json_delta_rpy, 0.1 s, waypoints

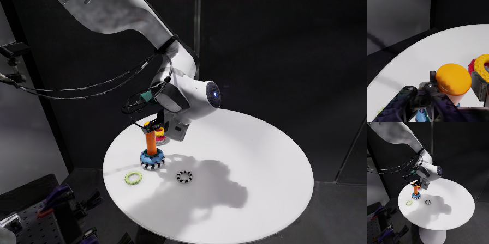R 524 69 173, -10 81 -57, 99 13 2, 49. Camera 195 -488 541, 59 65 -48, 74 -68 -1

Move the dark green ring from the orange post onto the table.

{"arm": {"position": {"x": 4.9, "y": -4.7, "z": -0.1}, "rotation": {"roll": 0.2, "pitch": -0.5, "yaw": -0.3}, "grip": 0.90}}
